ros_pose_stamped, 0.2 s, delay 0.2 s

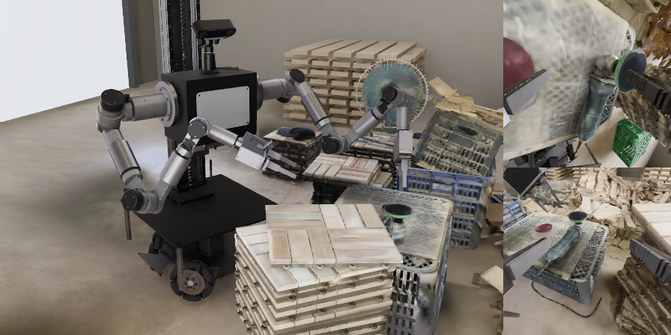R 520 18 631, 59 68 -43, 76 -66 0, 91. L 631 421 516, 38 -35 -86, 58 -63 52, 84. Base. Camera 1594 -917 1153, -76 55 -34, 59 81 0
right_pose: {position: {x: 0.5203, y: 0.0181, z: 0.6308}, orientation: {x: -0.769, y: -0.351, z: -0.486, w: 0.222}}
right_gripper: {position: 0.0914}
left_pose: {position: {x: 0.6312, y: 0.4213, z: 0.5161}, orientation: {x: 0.895, y: 0.356, z: 0.115, w: 0.243}}
left_gripper: {position: 0.0844}
base: {forward: 0.0000, left: 0.0000, turn_left: 0.000}

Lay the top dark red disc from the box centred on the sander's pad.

right_pose: {position: {x: 0.5203, y: 0.0179, z: 0.6307}, orientation: {x: -0.769, y: -0.351, z: -0.486, w: 0.222}}
right_gripper: {position: 0.0920}
left_pose: {position: {x: 0.6085, y: 0.4687, z: 0.4727}, orientation: {x: 0.921, y: 0.371, z: 0.068, w: 0.100}}
left_gripper: {position: 0.0919}
